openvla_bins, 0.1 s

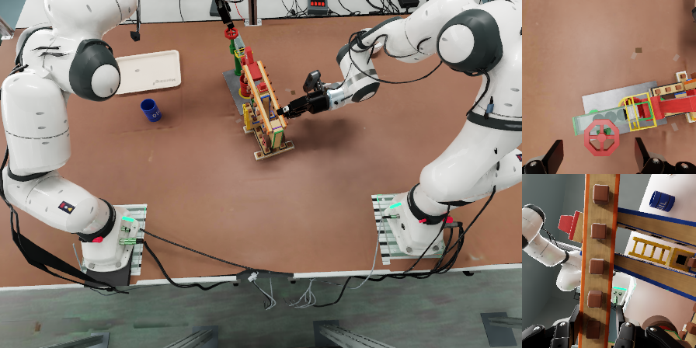R 63 -207 1005, -94 32 -12, -7 15 99, 41. L -109 -541 1018, 26 33 91, 17 91 -38, 78. Camera 1030, -1 -39 -92

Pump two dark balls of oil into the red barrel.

128 128 127 124 130 127 115 128 128 128 128 128 128 222
